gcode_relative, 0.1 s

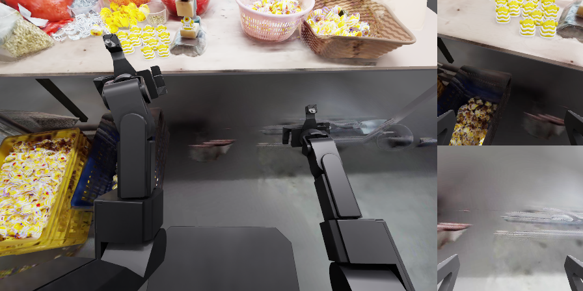R 602 -271 -82, 83 -8 -56, 1 -99 16, 99. L 602 252 115, 82 31 -49, 36 -93 0, 99. Base. Camera 218 26 442, 50 0 -86, 1 -100 1

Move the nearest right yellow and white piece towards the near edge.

M100 (base) 3.3 0.5 -0.2
